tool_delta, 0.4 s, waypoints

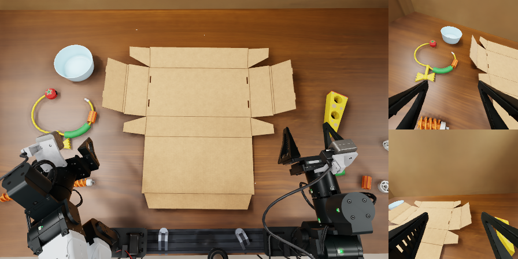R 251 570 179, -15 0 99, 98 11 15, 93. L -307 664 164, -11 54 83, 96 -16 23, 89. Camera 788, 0 95 30, 100 0 0

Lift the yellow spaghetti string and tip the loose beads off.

L494441519516476508499
